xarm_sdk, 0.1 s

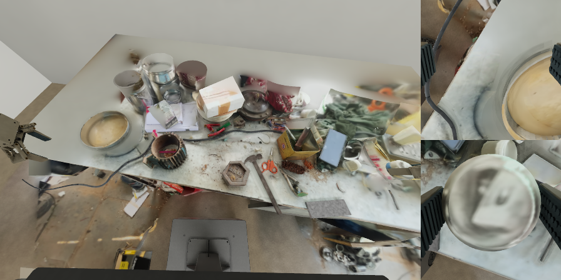R 431 -603 157, 22 9 -97, 22 -97 -4, 59. L 481 573 137, 0 0 -100, 92 39 0, 75. Base. Head 0 62. Camera 303 2 572, 47 0 -88, 2 -100 1
right.set_servo_cartesian([430.7, -603.1, 156.8, -177.8, -13.3, 12.4])
right.set_gripper_position(664)
left.set_servo_cartesian([481.4, 573.4, 137.0, -179.9, -0.1, 113.3])
left.set_gripper_position(840)
base.move(0.0, 0.0, 0.0)
head.move(0.0, 62.1)

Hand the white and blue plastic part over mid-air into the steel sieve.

right.set_servo_cartesian([473.5, -567.8, 183.0, -173.8, -15.7, 5.4])
right.set_gripper_position(205)
left.set_servo_cartesian([481.5, 573.3, 137.0, -179.9, -0.1, 113.3])
left.set_gripper_position(850)
base.move(0.1, 0.0, -0.1)
head.move(0.0, 62.0)
